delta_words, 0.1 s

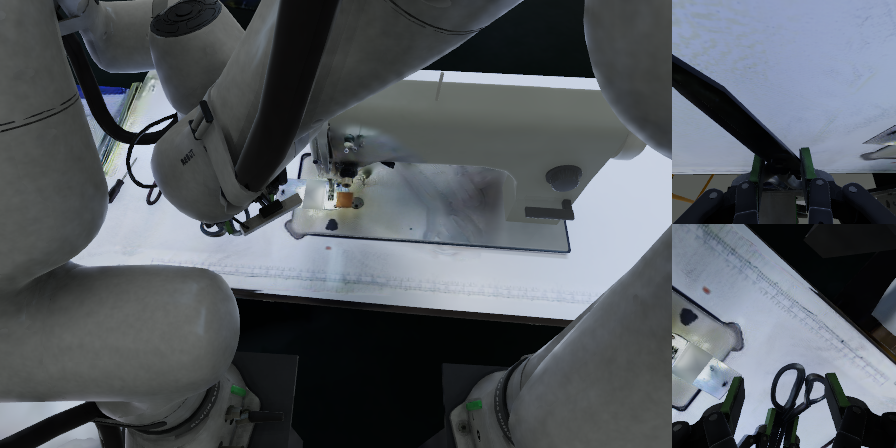R -151 603 377, -1 100 -1, -80 -2 -59, 73. L -227 695 492, 9 79 -61, 99 -1 13, 35. Camera 723, -2 86 51, 100 3 0

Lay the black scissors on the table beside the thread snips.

R tipaway 0 L left 6 down 11 away 8 cw 2 tipleft 1 close 34
